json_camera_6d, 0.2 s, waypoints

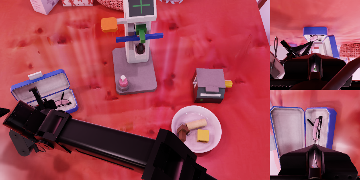R -248 54 741, -29 -23 93, 31 90 32, 2. L -349 58 691, 83 -12 54, -40 -80 44, 0. Camera 711, 0 -48 -88
{"right": {"position": [-0.248, 0.054, 0.741], "rotation": [0.906, -0.376, 0.195, 0.305, 0.898, 0.316], "gripper": 0.002}, "left": {"position": [-0.349, 0.058, 0.691], "rotation": [-0.382, 0.586, 0.715, -0.400, -0.802, 0.444], "gripper": 0.000}}

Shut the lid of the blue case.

{"right": {"position": [-0.247, 0.060, 0.748], "rotation": [0.905, -0.380, 0.194, 0.311, 0.898, 0.310], "gripper": 0.000}, "left": {"position": [-0.349, 0.058, 0.690], "rotation": [-0.382, 0.585, 0.715, -0.401, -0.802, 0.443], "gripper": 0.000}}
